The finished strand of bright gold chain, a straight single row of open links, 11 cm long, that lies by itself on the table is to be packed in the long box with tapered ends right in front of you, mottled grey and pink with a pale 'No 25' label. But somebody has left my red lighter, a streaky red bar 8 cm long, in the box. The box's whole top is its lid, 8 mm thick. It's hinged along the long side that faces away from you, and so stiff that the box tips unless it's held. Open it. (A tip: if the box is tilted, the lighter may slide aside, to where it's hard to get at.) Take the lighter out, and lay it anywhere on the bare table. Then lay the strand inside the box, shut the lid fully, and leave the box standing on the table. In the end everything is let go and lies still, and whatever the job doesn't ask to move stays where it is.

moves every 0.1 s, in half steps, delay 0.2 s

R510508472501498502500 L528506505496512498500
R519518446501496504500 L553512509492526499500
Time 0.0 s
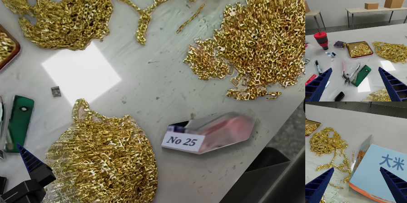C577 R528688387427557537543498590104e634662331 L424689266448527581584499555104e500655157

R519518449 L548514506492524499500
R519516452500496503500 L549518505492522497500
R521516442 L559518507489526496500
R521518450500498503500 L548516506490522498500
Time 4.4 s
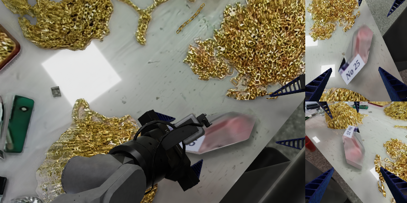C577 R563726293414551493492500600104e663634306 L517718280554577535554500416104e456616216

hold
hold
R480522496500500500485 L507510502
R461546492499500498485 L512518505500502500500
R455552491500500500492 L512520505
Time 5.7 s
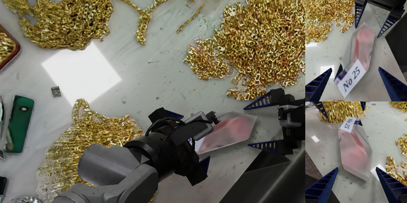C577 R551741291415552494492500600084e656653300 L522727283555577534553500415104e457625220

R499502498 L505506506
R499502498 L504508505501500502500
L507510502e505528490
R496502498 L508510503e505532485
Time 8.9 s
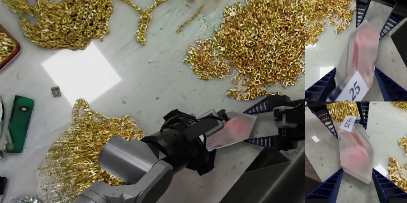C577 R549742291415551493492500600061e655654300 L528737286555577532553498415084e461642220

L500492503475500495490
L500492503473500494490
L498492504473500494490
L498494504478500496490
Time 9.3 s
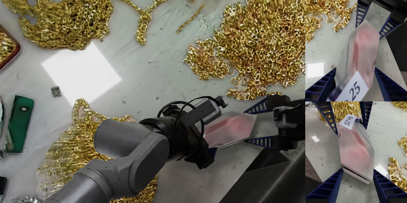C577 R549742291415551493492500600061e655654300 L528735286558580518553480417084e461640227

L498494504480500496490
L500498503489500499490
hold
hold
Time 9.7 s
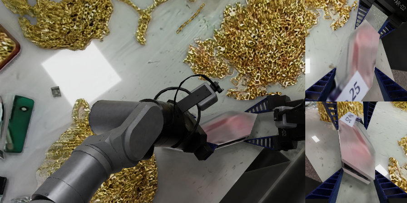C577 R549742291415551493492500600061e655654300 L528734287560580507552468421084e463641233

hold
hold
L498500501500500500520
L498500501500500500520
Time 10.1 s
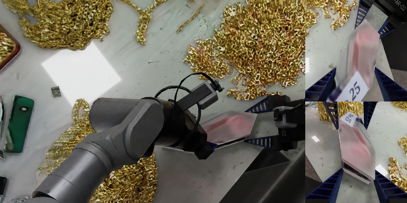C577 R549742291415551493492500600061e655654300 L528734287560580507552468421084e463641233

L500500500500500500517
hold
hold
hold
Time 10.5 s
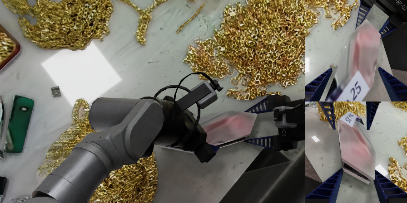C577 R549742291415551493492500600061e655654300 L528734287560580507552468421103e463640232

hold
L499496498515500503500
L499490498532500507500
L502488490536500508500
L508486491536502505500
L506486489536502505500
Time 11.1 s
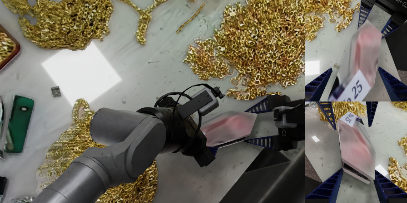C577 R549742291415551493492500600061e655654300 L527732288556580523553487416103e461639226

L503488492536500505500
L508490491536500505500
L505490493535498507500e517550403
L505490493536498505500
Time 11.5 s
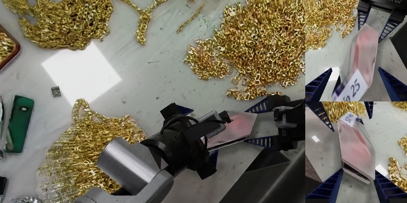C577 R549742291415551493492500600061e655654300 L527730287552573544552514416103e460640212

L503494495536498505500
L503496495534498505500
L500496497536498505500
L495496507538498507500
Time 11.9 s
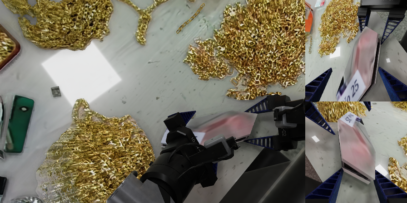C577 R549742291415551493492500600061e655654300 L528728286548561563550539423103e466650194

L491500514535498507500
L495486515520498504500
L494476508
L496460517498502501500
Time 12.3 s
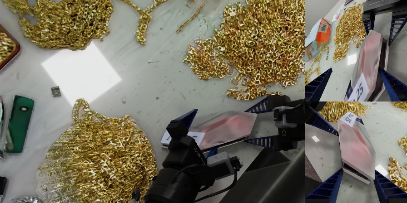C577 R549742291415551493492500600061e655654300 L528727288545547575549558434103e472656185

L494458524
L494458539492506507500e469482543
L495466549485510510500
L497468561488514513500
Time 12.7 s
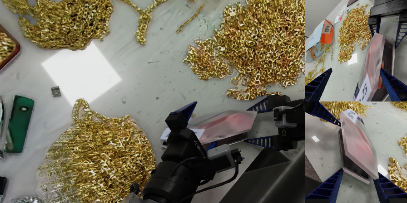C577 R549742291414551493492500600061e655654300 L527720292545552572547555431104e469652190

L497480561486514515500
L495492558485512513500
L493500556485512513500
L494504542483514514500
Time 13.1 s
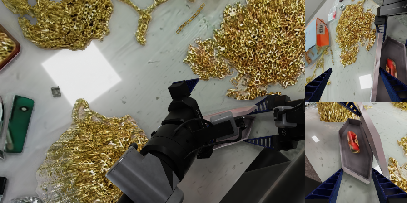C577 R549742291414551493492500600061e655654300 L527716304547564561536550421104e462646208

L495506531483512514500e500476574
L497500505492516515500e502482538
L499494487497522515500
L500494476498520513500
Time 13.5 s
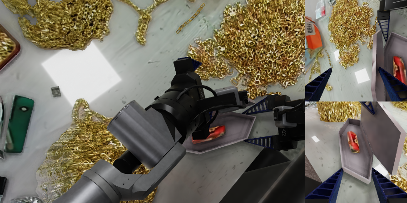C577 R549742291414551493492500600061e655654300 L527717309546574549522544413104e460640223

L500494479499512508500
L499496480500508506500
L500496484500508506500
L499496487500506506500
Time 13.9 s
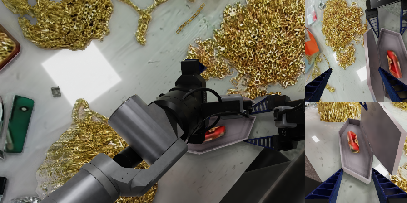C577 R549742291414551493492500600061e655654300 L527716305546577543510544411104e459636225

L501496486500506506500
L500498484498508504500
L499498490500506503500
L497498497e500504494
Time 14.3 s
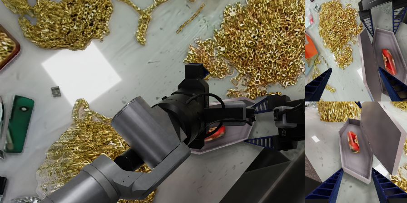C577 R549742291414551493492500600061e655654300 L528715301546579540503544410104e459634225

hold
hold
hold
hold
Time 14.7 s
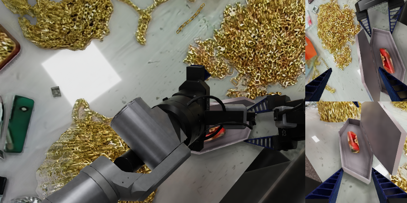C577 R549742291415551493492500600061e655654300 L528715301546579540502544410104e459634224

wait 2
R500500500500500500516 L502502490498510507500
R500500500500500500516 L503504479498522513500
R525486502500500500513 L507502475499526514500
R549470505 L506502473499526517500
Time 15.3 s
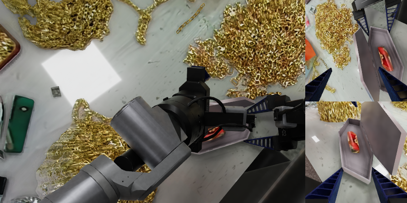C577 R549742291415551493492500600074e656652301 L528715299545582536493543410104e459632226

R557462511500498497500 L509502474497528515500
R552460521502496493500 L507502475497526515500
R537460539505492488485 L503504479499522514500
R526460551508488482485 L506504482499522511500
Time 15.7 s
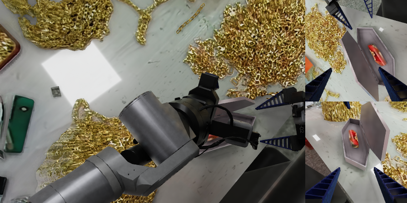C577 R560735293416554492490499599075e660643306 L529716294541587527471540413104e459628230

R516462555511488485492 L504506486498518510500
R500470555511486482495 L504508486498520513500
R487478559513482475500 L504510483497524515500
R469478562513480475495 L504510486497526515500e511502528
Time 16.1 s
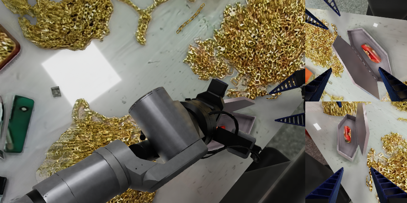C577 R565730304426566488480495598059e661634312 L529717290537591520455536418104e460626234

R462480563514478477500 L504512489497526515500e514504528
R457482564516478476494 L503512495499526514500
R456484562516478476500 L500512494497526515500
R452484560516478478495 L499514493497526515500
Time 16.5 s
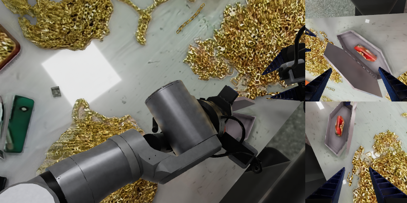C577 R560728316444581485464493593053e655637323 L530719288529595512436529429104e463626240

R455490558516480476500 L500516497499526517500
R453496562514482477500 L499516498497522515500
R446498560511484482500 L499512498499520511500
R451502556510486484500 L499512498499516511500
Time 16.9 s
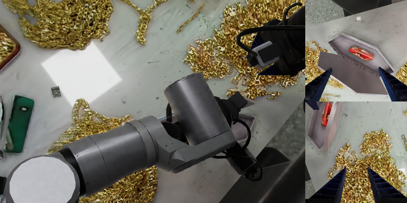C577 R551726327462591486449491586048e640645339 L530722287520598506421520441104e467625247

R450504552508488485495 L499512498499516511500
R447508552508488485495 L500512500498516510500
R447510552508488485500 L497512500498516510500e513512515
R463506537506492489500 L498508501500510506500e507514508
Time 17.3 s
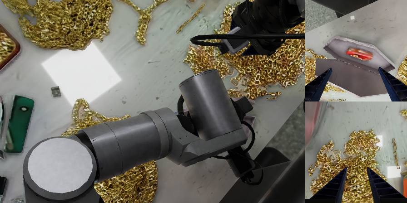C577 R541727338475596489440493580044e623652347 L530725286514599503414513451104e470625252

R462506538506494489500 L501508502500510506500
R454512545508490485500 L500510500499514508500
R447510549508488485500 L500510500499516511500
R461508537506492489500 L497508500499512508500
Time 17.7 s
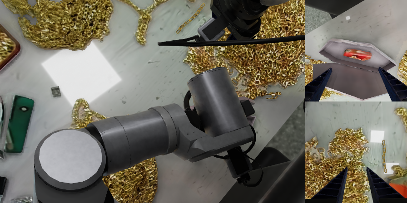C577 R533729347485599493434495575044e607655351 L530727286509600502409509460104e473627255

R469506532505496490500 L500506500500510506500e508512506
R472508529505494490500 L497506500500508506500e505514503
R471506528506494492500 L503506500500506503500
R479504521503496492500 L501506502500506503500
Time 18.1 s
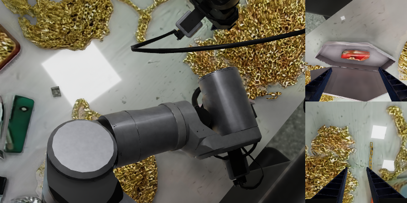C577 R526731354493600496429498570044e594655352 L530728286503600501406503467104e475628257

R483502517503498495500e467484505 L500504500498506504500
R486502515502498496500e477484507 L500504500500504503500
R491502514 L498504501500504503500
R489502509502498499500
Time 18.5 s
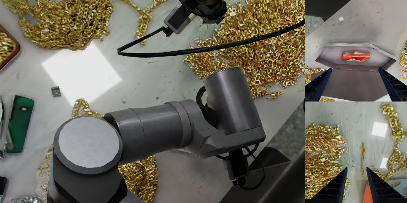C577 R522731357498600498427499568044e586653352 L530729286501600500404501471104e476629258

R488502508502498496500 L500502500500502503500e502514499
R487502509 L499502498500504503500e502514499
R491502511502498499500 L504502499
R495502507e491488505
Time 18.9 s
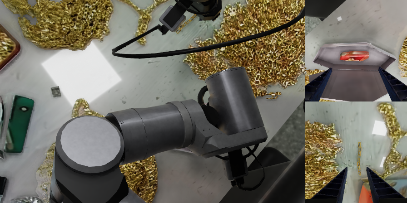C577 R520732359500600499426501567044e583652352 L530729286500600500404500473104e477630259

R496500501e494488505
R498498504
hold
hold
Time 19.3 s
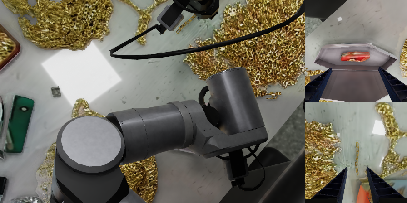C577 R519732359500600499425501567044e581651352 L530729286500600500404500473104e477630259

hold
hold
R504528505500502500482 L500530500
R508554509502502499482 L501560502
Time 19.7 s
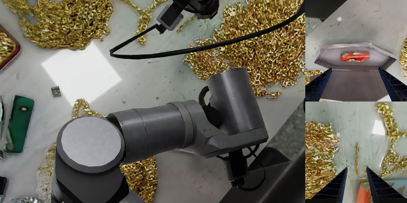C577 R519732360500600499425500567044e581652352 L530729286500600500404500474104e477632259

R514562507500502497491 L500566494
R508540503 L499544496e505548488
R504524502 L499526496e501540483
R500514497 L503514497
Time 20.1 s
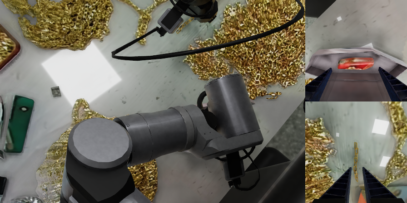C577 R521742362500600500427500568026e581654350 L530740286499600500403499474104e479637258

R500510497 L500510500
R502506499500498500474 L500504500501500502460
R502504499500498500474 L499502498500500500460
R503504497500500500488 L500500497500500500460e499508496
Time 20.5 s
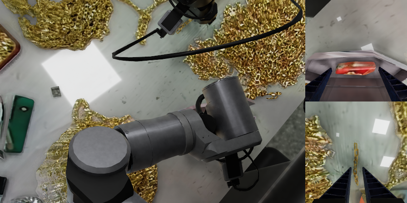C577 R520743362500600500426500568012e580655349 L530742286499600501404499474090e479642256

R503504497500500500493 L499500498500500500460e499508496
R503504497499500498493e500494503 L500502497500500500460
R503504497499500498493e498494504 L499502498500500500460
R503490497 L499488498
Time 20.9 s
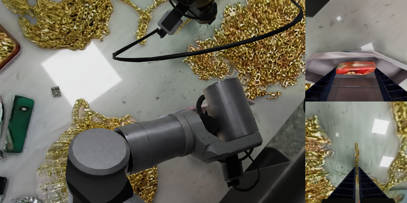C577 R520743362500600500426500568008e581654350 L530742286499600501403499474083e479642256

R503476497 L500476497
R500442500 L500452503
R496418501 L500434503
R493444501 L500456506
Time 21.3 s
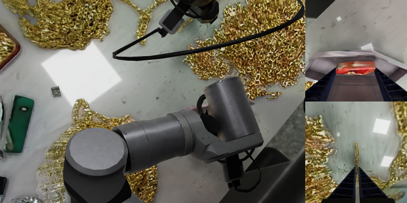C577 R522738361502600499427502568008e581652351 L530737285499600500403499474083e478640256

R493482498 L501486504
hold
hold
hold
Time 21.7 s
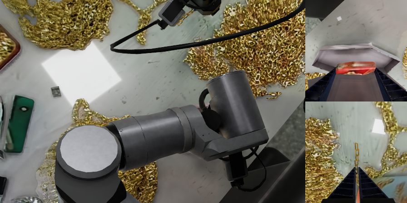C577 R521731362500600500426500568008e583649354 L530732286499600501403499474083e476635256

R517492486 L492470499500510500490
R533484474500498500493 L480442499500520500490
R540482470500496500493 L474432504501524502490
R542480466498496501493 L471436506500526500490e479428491
R547478462498494501493 L468438512500528500490e481426487
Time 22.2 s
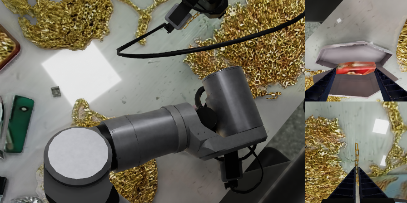C577 R526729358501600500426500567008e588648355 L527723285499600500401499486083e473628255

R538482470 L469450513501522502490
R539482466 L463470524503522500490
R548478461500496500493e536474511 L449484536502530499490
R535484470e523474512 L458492531501518502490
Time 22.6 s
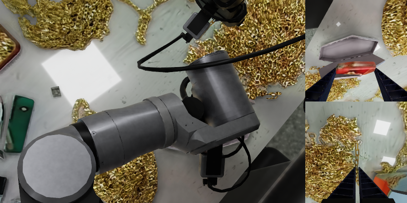C577 R534725351500600500425500566008e596646356 L520713287499600500400499506083e470618252

R525486471 L459498533501516502490
R527482461500498500493 L451502538500526500490
R527486464 L452502534500518500490
R521486458500502500493 L458512534500520500490
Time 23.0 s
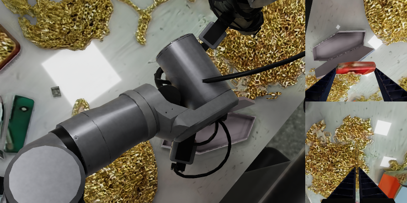C577 R541721344500600500424501565008e600643358 L511712295499600500403499524083e468617250

R524484445500508500493e498490504 L453520541502526499490
R517488453e495486507 L459518533500518500490
R505490451501508502493 L467528529500516500490
R500490436504518502493 L466538534500522500490
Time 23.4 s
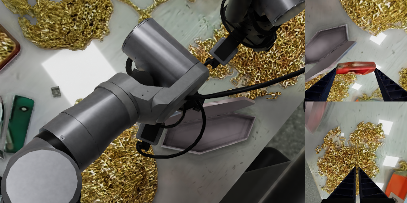C577 R546719334501600499426501567008e600643358 L502715302499600501408499539083e468619249

R499488429503518503493 L461542534498520501490
R495490433503516503493e446504496 L467542532500518500490
R489492430503516503493e432500495 L471542528500518500490
R488492428503516503493 L473544526500518500490
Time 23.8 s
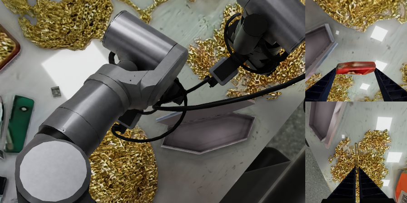C577 R546717321500600502438498578008e593646356 L495722309499600501416499554083e470624252

R493494456501510502493 L483528517500510500490
R492496457501510502493e448496489 L488522508497506500490
R487496442503518500493e426496482 L492526509500510500490
R484496429501516502493 L489532509500510500490
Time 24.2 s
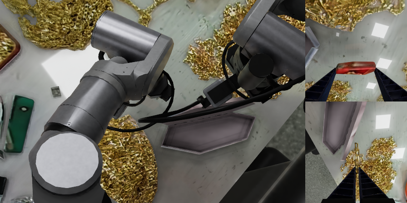C577 R544716310499600504448496585008e581648353 L491729313500600501422499562083e472629254

R490498461501508502493 L491520505
R484506463503514500493e448494479 L494528505
R472512450504526502493e429494464 L494544505500504500490
R473510454504520502493 L496542501500506500490
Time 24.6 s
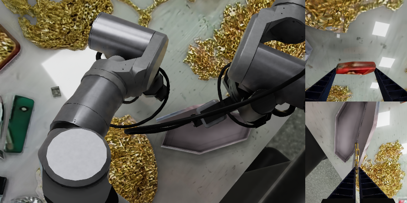C577 R541716299499600505459495591008e569650348 L490734315500600501425499566083e475633256

R472522461504520502493 L496526498
R465534459504526502493e450502458 L497520500
R477526470503520500493e456484474 L500514500
R480538489503506500493 L500510500
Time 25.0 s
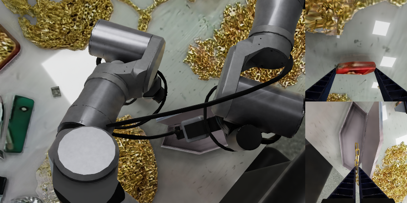C577 R535720288498600507476493597008e559650341 L489740315500600501426499567083e477637256

R479558491 L500508500
R484562490 L499508498
R489542494e484492490 L499506498
R496534498e486486496 L500504500
